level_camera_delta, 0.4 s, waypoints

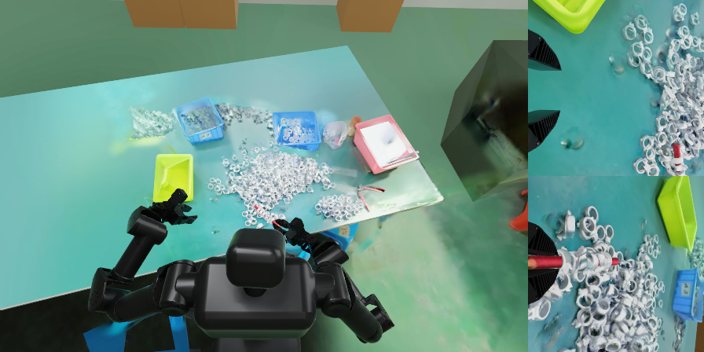R 84 1301 518, -64 48 60, 68 1 73, 13. L -305 1240 541, 44 82 36, 62 1 -79, 43. Camera 1345, 2 86 51, 100 -2 0

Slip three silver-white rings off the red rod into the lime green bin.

R442465512502474502487 L502500501499503501499
